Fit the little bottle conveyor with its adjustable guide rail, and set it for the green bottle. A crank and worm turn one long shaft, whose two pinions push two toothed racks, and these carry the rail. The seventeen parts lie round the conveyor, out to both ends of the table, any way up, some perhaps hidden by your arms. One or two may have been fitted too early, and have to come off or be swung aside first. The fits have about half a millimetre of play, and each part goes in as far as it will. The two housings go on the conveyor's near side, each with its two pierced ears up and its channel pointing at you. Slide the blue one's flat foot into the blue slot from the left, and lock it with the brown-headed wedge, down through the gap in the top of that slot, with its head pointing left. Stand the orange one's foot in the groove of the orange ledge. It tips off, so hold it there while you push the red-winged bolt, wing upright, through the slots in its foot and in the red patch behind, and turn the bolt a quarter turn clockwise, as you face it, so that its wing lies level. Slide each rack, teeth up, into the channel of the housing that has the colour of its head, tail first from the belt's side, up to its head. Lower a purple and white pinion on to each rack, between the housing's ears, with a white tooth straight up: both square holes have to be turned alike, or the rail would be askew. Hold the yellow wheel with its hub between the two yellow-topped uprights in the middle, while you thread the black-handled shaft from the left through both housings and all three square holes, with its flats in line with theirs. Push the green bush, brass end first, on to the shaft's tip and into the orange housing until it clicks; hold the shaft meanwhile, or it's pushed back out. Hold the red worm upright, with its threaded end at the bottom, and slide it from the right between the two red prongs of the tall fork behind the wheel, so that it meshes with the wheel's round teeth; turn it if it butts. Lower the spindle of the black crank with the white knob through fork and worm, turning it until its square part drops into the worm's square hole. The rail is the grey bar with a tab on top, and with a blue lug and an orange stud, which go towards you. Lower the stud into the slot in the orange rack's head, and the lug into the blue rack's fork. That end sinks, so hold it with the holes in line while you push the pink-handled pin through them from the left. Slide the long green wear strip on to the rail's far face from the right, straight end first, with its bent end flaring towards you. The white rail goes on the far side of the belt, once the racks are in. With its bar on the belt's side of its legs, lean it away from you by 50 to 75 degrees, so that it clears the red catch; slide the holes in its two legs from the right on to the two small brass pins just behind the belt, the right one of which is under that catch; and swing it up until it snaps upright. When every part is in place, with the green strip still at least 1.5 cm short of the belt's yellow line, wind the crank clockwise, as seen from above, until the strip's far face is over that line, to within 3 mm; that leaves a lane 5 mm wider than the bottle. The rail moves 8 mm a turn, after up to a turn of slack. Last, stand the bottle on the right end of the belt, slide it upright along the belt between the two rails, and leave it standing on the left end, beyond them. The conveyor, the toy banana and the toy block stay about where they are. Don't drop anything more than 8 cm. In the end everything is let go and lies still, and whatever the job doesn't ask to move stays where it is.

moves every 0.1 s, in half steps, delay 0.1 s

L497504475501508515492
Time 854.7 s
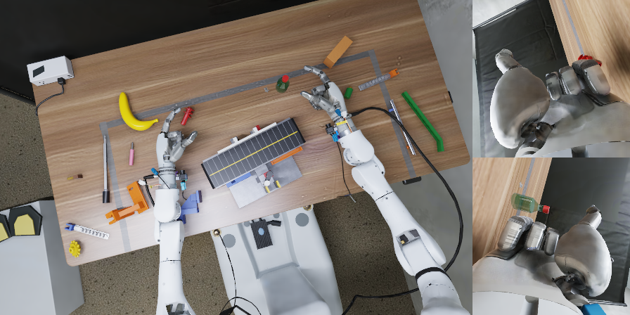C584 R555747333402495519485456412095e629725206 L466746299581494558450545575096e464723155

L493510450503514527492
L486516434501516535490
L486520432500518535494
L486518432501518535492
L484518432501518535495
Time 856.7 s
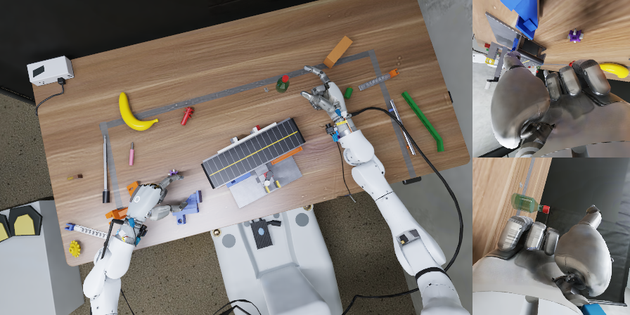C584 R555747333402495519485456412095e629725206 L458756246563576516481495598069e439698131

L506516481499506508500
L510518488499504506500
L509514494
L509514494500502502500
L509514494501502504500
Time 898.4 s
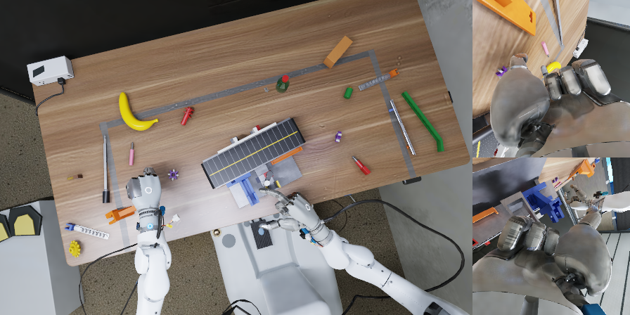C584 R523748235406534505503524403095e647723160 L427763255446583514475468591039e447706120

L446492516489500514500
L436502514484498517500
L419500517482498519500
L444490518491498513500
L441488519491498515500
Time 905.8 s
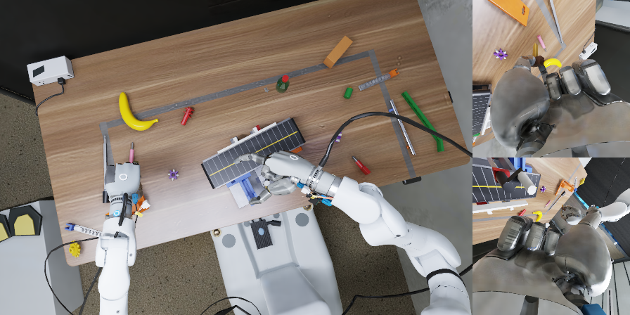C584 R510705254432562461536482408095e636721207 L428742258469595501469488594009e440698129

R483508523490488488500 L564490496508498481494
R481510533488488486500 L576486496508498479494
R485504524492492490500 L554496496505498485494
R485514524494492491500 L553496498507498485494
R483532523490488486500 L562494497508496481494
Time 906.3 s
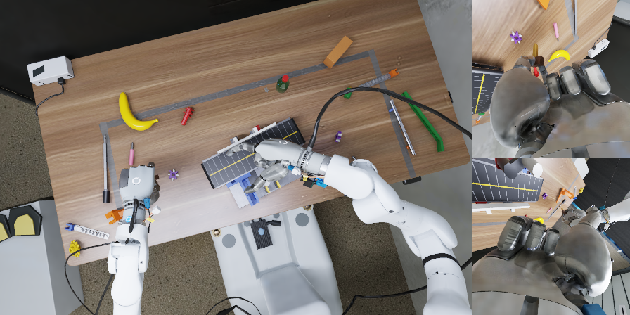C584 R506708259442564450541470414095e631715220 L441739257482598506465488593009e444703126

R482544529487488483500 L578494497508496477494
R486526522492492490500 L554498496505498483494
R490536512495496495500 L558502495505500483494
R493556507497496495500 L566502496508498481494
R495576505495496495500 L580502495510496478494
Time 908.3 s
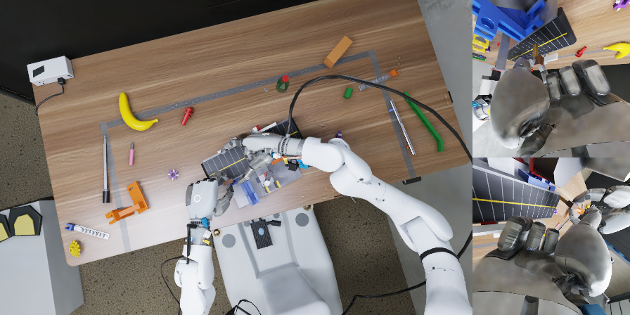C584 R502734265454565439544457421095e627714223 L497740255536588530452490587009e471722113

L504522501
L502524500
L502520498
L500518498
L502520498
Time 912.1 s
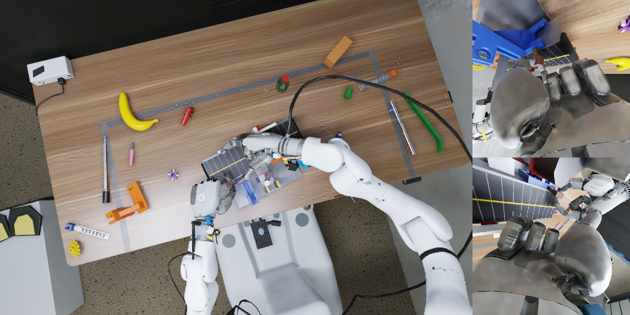C584 R502734265454565439544457421095e627714223 L499754255538588529451493587009e474723112

L500518500
L500518500
L498516500
L498516498
L496516497
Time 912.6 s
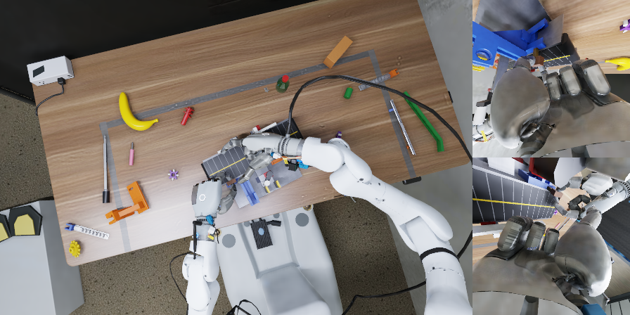C584 R502734265454565439544457421095e627714223 L499754255538588529450492586009e475724112

L496516497
L496516497
L496516497
L496516497
L496516497
L496516497
L496516497
L496516497
L496516497
L496516497
L500508500498498500494
L502498500500500500494
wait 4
L500504500
L500508502
L500510500498498500494
L500514498
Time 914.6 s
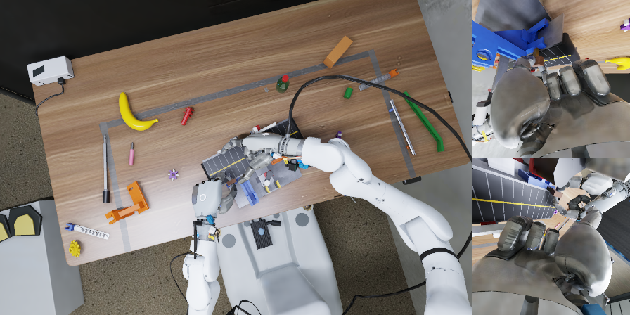C584 R502734265454565439544457421095e627714223 L499754255538588530450492586009e475724113

L500514498
L500514498
L498514498
L498514498
L498514498
L498514498
L498514498
L498514498
L498514498
L498514498
L498514498
L498514498
L498514498
L500506500
L502498500500500500494
hold
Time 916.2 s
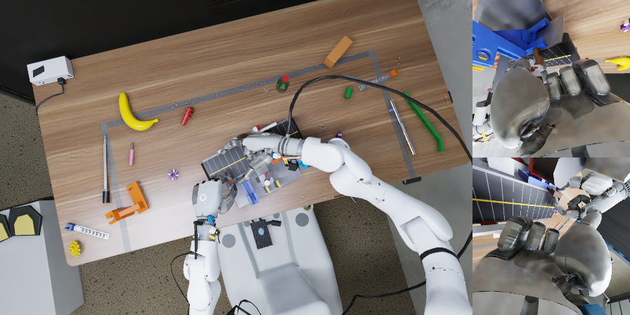C584 R502734265454565439544457421095e627714223 L499754256537588530450492586009e475724113

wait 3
L500504500
L498508500498498500494
L498512498
L499514496496498499494
L499514496
L498514498
L498514498
L499514496
L499514496
L498514498
L498514498
L499514496
L499514496
L499514496
L496514497
L496514497
L499514496
L500506498
L502498500500500500494
hold
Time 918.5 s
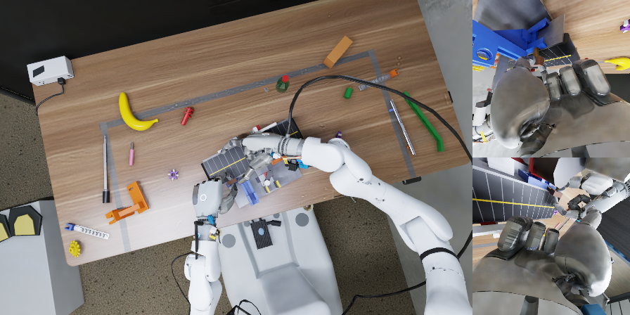C584 R502734265454565439544457421095e627714223 L500754256537588530449492586009e476724113

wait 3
L500504500
L498508500498500500494
L498510498
L497514495496498499494
L497514495
L497514495
L497514495
L497514495
L496514497
L496514497
L497514495
L497514495
L497514495
L497514495
L496514497
L496514497
L497514495
L498508498
L502502500500500500494
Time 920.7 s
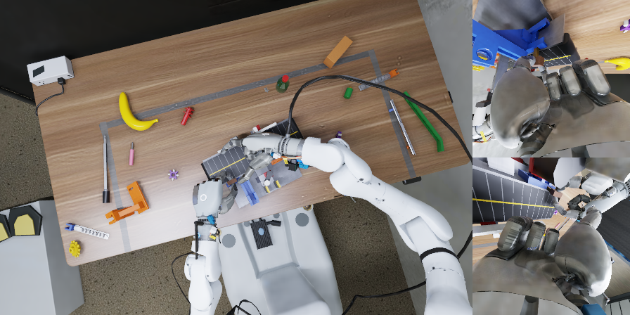C584 R502734265454565439544457421095e627714223 L500754256537588530449492585009e476724113

hold
L500504500
L500504500
L500504500
L500504500
L500504500
L500504500
L500504500
L500504500
L500504500
L500504500
L500504500
L500504500
L496502499496500497494
L494500499493500497494
L494506499493500497494
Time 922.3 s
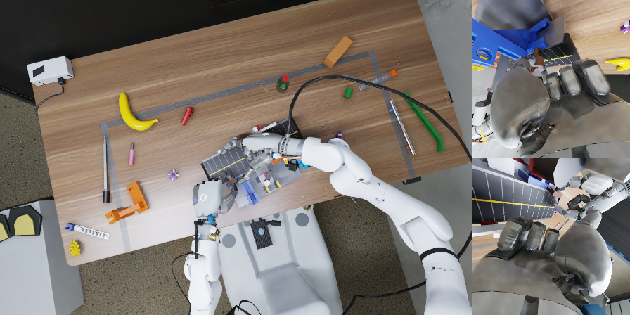C584 R502734265454565439544457421095e627714223 L500754256538588529449494586009e476724113

L494512501
L496518501
L496522499
L494522499
L494522499
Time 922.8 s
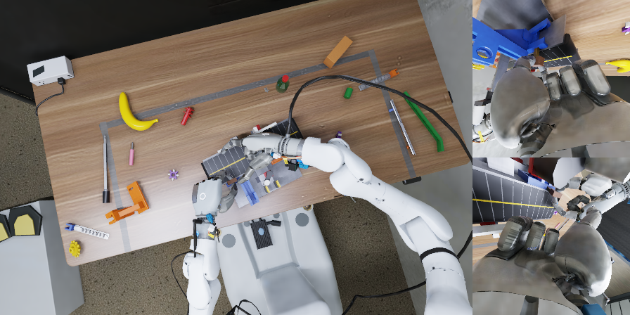C584 R502734265454565439544457421095e627714223 L500754256539587529449495586009e475724114

L500500500500500500494
L500500500
L498492500
L498492500
L500494500
L500494500
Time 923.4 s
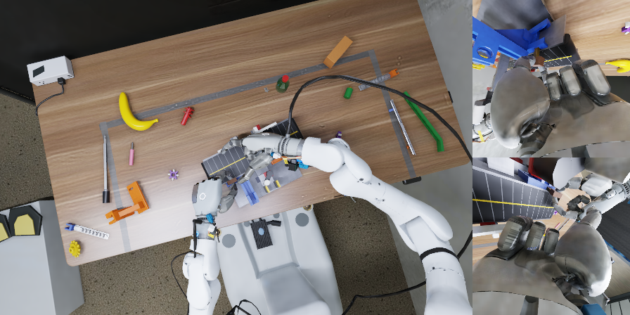C584 R502734265454565439544457421095e627714223 L500754256539587528449495586009e475724114

hold
hold
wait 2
L498500500500500500524
L498500500500500500524
L498500500500500500516
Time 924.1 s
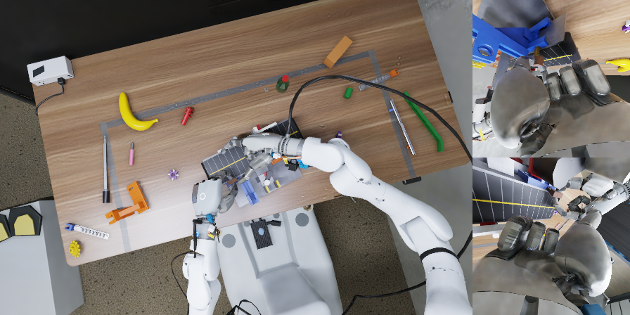C584 R502734265454565439544457421095e627714223 L500753256539587529449495586018e475724114

hold
hold
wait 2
L500492500
L500484500
L500472502
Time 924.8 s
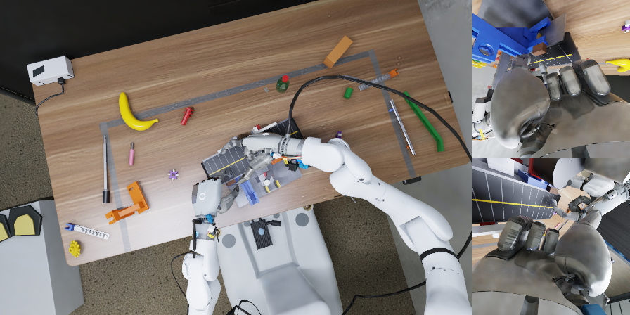C584 R502734265454565439544457421095e627714223 L500752256540587528450495586027e475724114

L500466502
L499474504
L499488504
L498498502
hold
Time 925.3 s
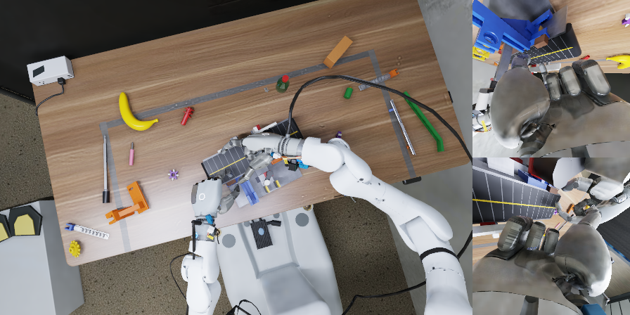C584 R502734265454565439544457421095e628714223 L500748256540587528449495586027e475724114

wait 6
R521480506504502501500
R544460513508504501500
R558448517512506500500
R539468509508504500500
R539474509506504501500 L501480525500502500500
R553472512508506501500 L503464549500506502500
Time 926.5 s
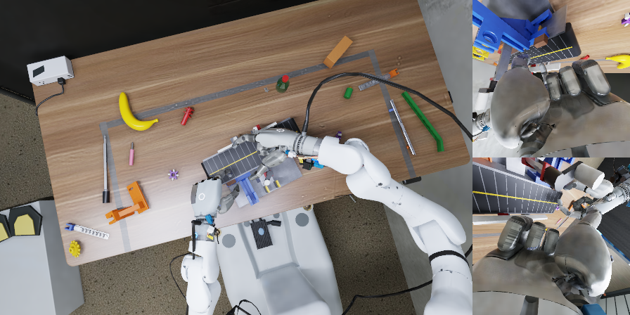C584 R512725267451568445542463417095e636712222 L500747257540588528450495586027e474725117

R566464519512508500500 L504450566504508503500
R543476510508504500500 L499462549504506501500
R545484511508506500500 L499462549504506501507
R559486513510506502500 L504462556502508500507
R572484520512508500500 L504452566504508501500
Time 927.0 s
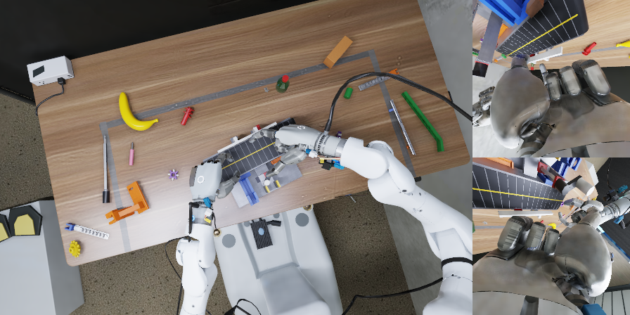C584 R525718271448572454538471412095e645709217 L500738269541588526455494589033e470727131

R550492514508506500500 L501462549504506503500
R549494511508506500500 L503462547502506502500
R561496514510506500500 L506460554502508500500
R574496520512510500500 L504450566504508501500
R551502512508506500500 L503462547504506501500
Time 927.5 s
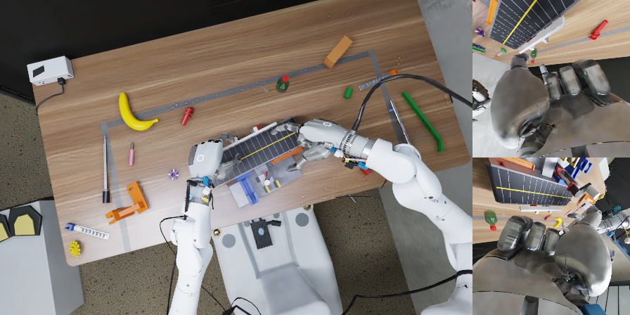C584 R539716276445576465532480407095e655706208 L501729282541588525460492591033e467726147

R551504510506506499500 L515464548504510503507
R562502514510508500500 L526466554501514504507
R577502521512510500500 L530456565503516505500
R553508512506506499500 L516462546504510503500
R554510514506508499500 L533480531503512507500
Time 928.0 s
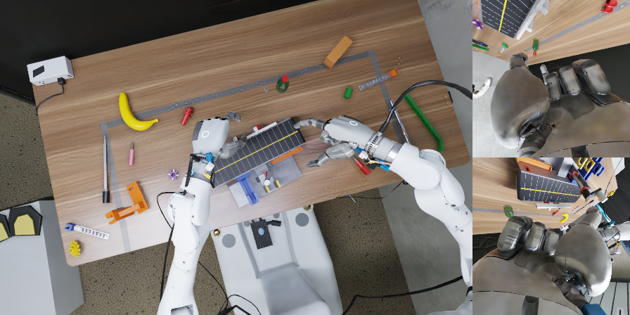C584 R553716279443578474528488405095e662705197 L505721293541588523469489594039e465722162

R562504518510508500500 L557498523502520511500
R577506523512510500500 L573500524502524511500
R552506514506508501500 L541494520503514507500
R552508514506508501500 L544504504503514507500
R560502516510508500500 L558520493502518511500
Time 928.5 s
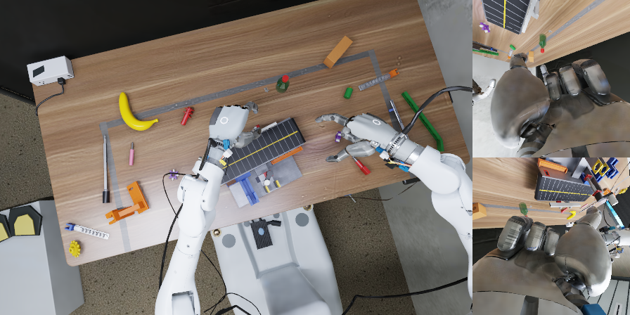C584 R565716282442580483523496403095e665705188 L516721297537591520483486597039e465720170

R575504522512510500500 L574530488500522512500
R552504514508506501500 L548516495501514506500
R554506516506508501500 L544516492501512506500
R562502518510508500500 L556526486502514509500e500496510
R575502522512510500500 L573534479502520511500e504496513
